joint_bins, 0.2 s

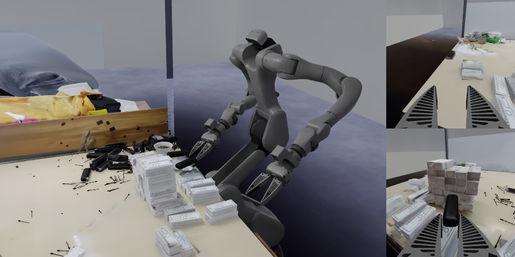R joints -109 -16 -35 -133 -5 -27 -9, 369 76 142, 79 44 -42, 48 -88 -2, 37. L joints 147 31 -47 -122 -60 7 1, 315 610 193, 83 25 -50, 29 -96 0, 68. Camera 960 1689 921, -32 -88 -34, -94 34 0

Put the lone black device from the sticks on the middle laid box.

150 133 113 139 125 118 139 66 128 128 128 128 128 128 128 149
